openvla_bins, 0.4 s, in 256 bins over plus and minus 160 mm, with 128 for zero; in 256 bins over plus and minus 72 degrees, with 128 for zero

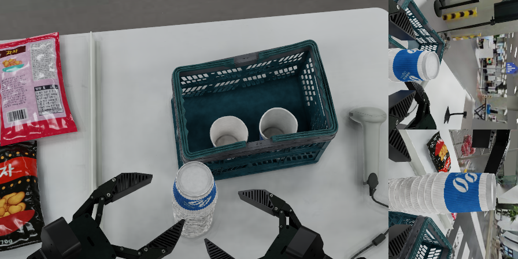R 40 147 983, -76 -40 51, 59 -76 29, 95. L -39 107 877, 78 -44 44, 59 76 -27, 80. Camera 1170, 0 -35 -94

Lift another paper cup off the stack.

119 124 133 128 128 128 233 138 123 133 128 128 128 196
